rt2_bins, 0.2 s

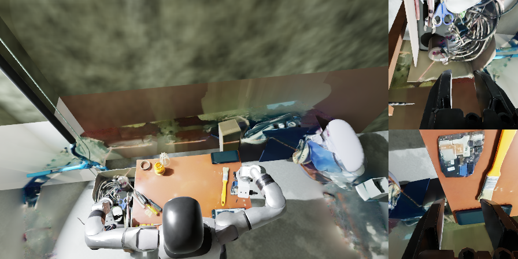R 252 -262 100, 25 -4 -97, 20 98 1, 38. L 241 380 2, 43 19 -88, -20 97 11, 23. Camera -158 -28 1165, 56 -3 -83, -10 -100 -2

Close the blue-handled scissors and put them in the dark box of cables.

0 128 128 128 128 128 128 134 129 129 140 128 127 131 181
